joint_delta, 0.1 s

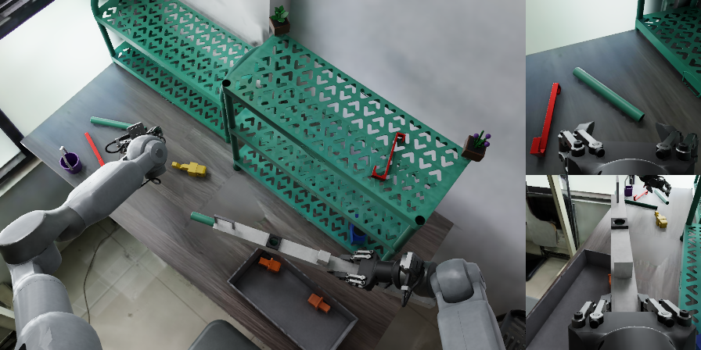R joints 14 58 -74 59 53 11 -66, 504 15 157, -25 75 -61, 95 32 -1, 34. L joints 35 -35 5 -60 -100 8 -56, 502 713 57, 28 66 -70, 92 -40 -1, 89. Camera 155 -40 1320, 34 27 -90, 62 -79 0

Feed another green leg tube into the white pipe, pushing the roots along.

R500500500500500500500466 L484490499525500504500501
